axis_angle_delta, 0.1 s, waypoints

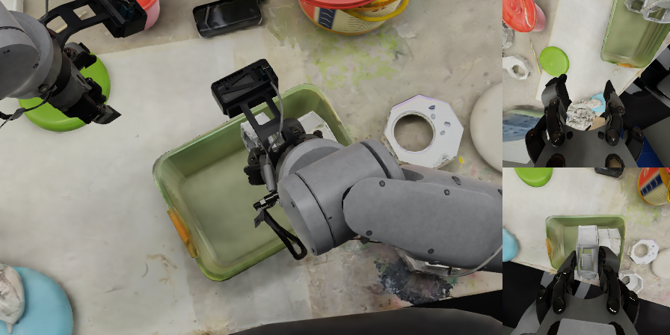R 414 -20 235, 46 21 -87, 41 -91 0, 38. L 486 193 279, 14 -20 -97, -82 -57 0, 62. Camera 188 24 1027, 25 -2 -97, -8 -100 0

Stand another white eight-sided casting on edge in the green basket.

right position: 0.1 -0.1 0.1; rotation: -0.48 -0.72 -0.50 0.3; gripper: 0.0
left rotation: -0.64 -0.05 0.76 0.9; gripper: 6.2
